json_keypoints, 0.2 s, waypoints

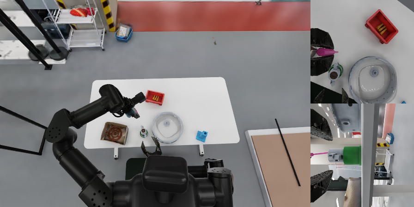R 304 78 71, 90 42 -12, -42 91 1, 68. L 439 139 217, 14 -25 -96, -87 -49 0, 14. Camera 69 41 1227, 41 -2 -91, -2 -100 2
{"right": {"points": [195.9, 27.0, 85.4, 322.4, 37.9, 71.1, 285.3, 117.3, 71.6]}, "left": {"points": [422.3, 169.2, 332.5, 424.0, 130.8, 217.5, 453.7, 147.6, 217.4]}}

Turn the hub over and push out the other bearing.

{"right": {"points": [195.7, 27.0, 85.1, 322.2, 37.8, 71.0, 285.0, 117.3, 71.4]}, "left": {"points": [425.7, 169.9, 332.7, 433.3, 135.5, 217.6, 450.7, 145.4, 217.5]}}
